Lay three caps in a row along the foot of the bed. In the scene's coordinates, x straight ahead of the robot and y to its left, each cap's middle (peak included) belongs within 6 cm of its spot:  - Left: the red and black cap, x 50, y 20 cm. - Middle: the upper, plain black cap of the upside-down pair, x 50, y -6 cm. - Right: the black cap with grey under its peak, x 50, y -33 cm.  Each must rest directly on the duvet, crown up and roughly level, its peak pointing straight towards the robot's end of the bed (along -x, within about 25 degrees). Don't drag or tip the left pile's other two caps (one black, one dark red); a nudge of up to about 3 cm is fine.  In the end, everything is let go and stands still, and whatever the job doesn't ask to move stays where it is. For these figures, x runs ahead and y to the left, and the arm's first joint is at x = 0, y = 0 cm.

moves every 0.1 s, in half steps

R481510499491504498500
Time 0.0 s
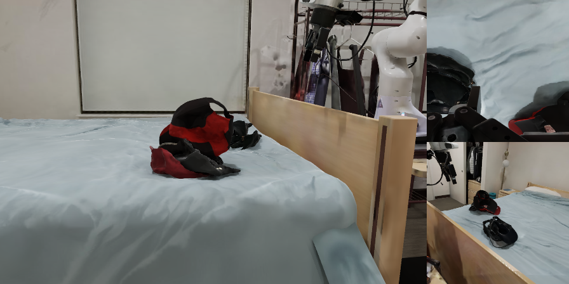C512 R578499550475597505500505400088e703403584

R464520497483510498500
R423542498464520497491
R390562499451528495491
R360584502442536493482
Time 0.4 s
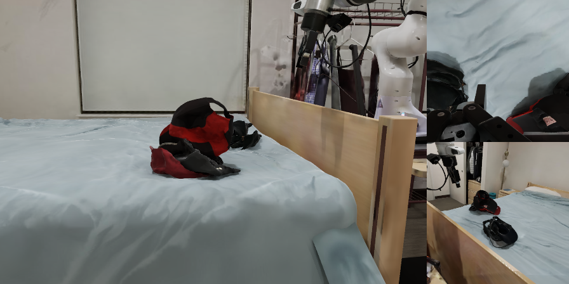C512 R570504550475596491490488401078e693400584

R339598504440542491489
R332604500442544491482
R332606498446546492491
R332604498453546496482
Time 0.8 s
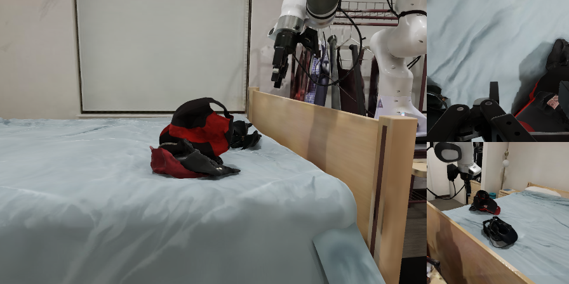C512 R550518551474591467467459415057e664397583

R334602499456546499490
R330606498459548503488
R328610499460552505495
R324618500462554506500
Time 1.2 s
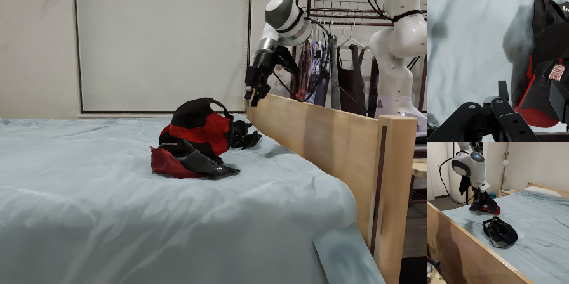C512 R532530550466583455449444435043e641402578

R322624500463556508500
R333624495465554509500
R344622488468552511500
R367606482474546511500
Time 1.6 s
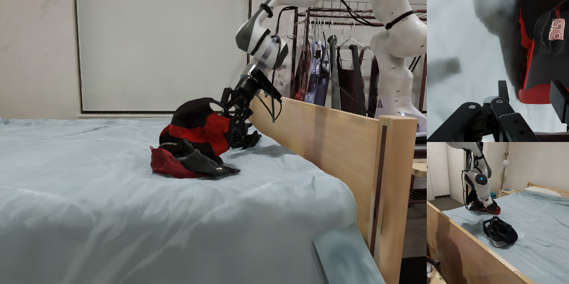C512 R510550550449572454435432466043e616417573

R386592477478538512500
R411566478483528513500
R428546480487522512500
R449524487492514508500
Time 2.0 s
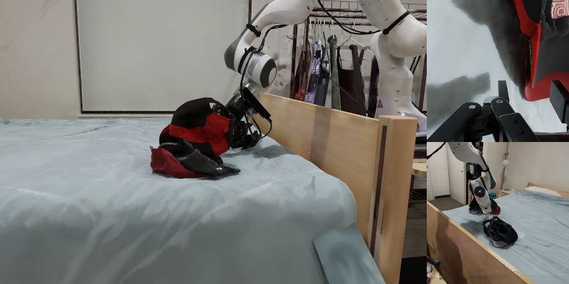C512 R499562547439567457434428482043e605429571

R462508490496508507500
R475498490497504505500
R481492493497502505500
R486492493
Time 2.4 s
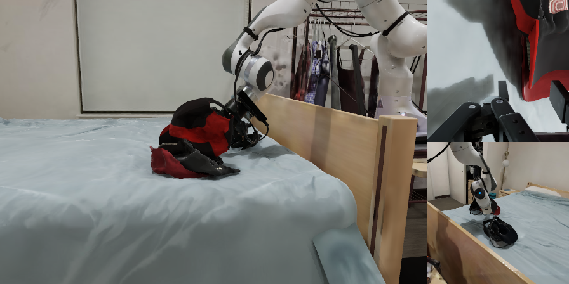C512 R497563547438565457434427484043e604431570

R490494494
R490494494
R493496496
R495498495
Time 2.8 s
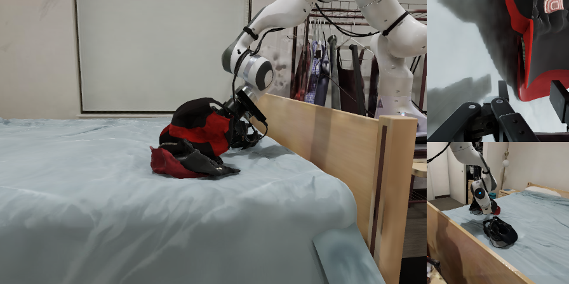C512 R496563546437564457435426485043e603432570

hold
hold
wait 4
R492508494
R482516486
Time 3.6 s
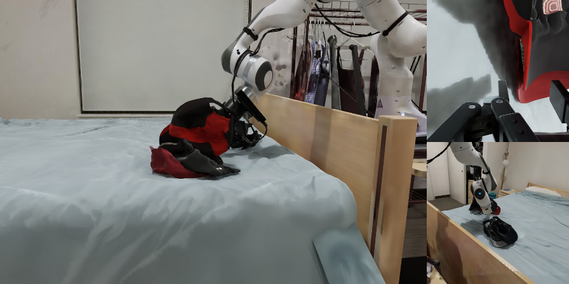C512 R495563545436564457435425485043e603433570

R469528475500498500500
R460538467
R456544466
R454548469
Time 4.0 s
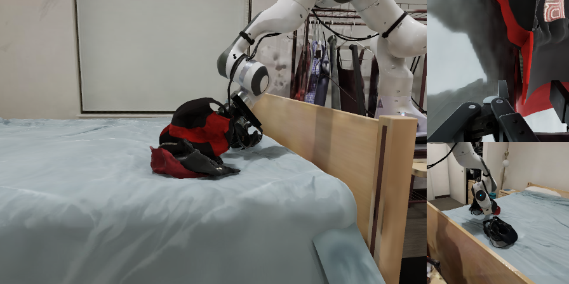C512 R490567541436563455437424484043e600438568

R459542478
R465536485
R473526493503504497500
R481518497505504495500
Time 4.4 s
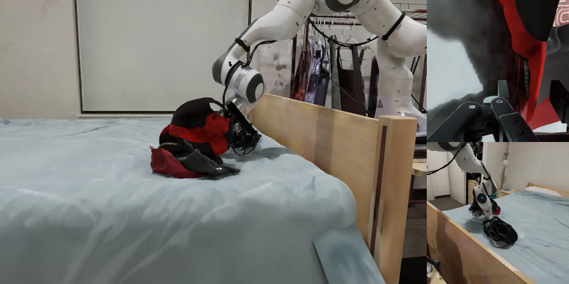C512 R486571537436562454438423484043e597444567

R486512502505504495491
R490510503505504495491
R495506505503504495460
R500504506503504495466
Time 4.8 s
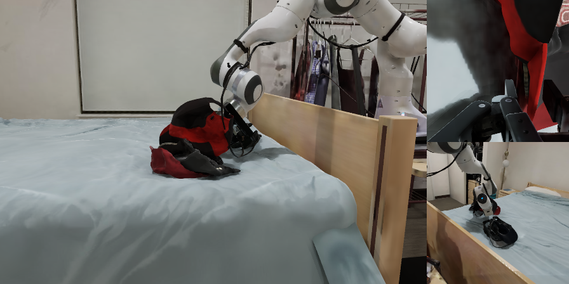C512 R484572537436562455438423484026e596446566

R502502508502504493470
R502500508502504493480
R506500509504502493482
R507498511505502495483
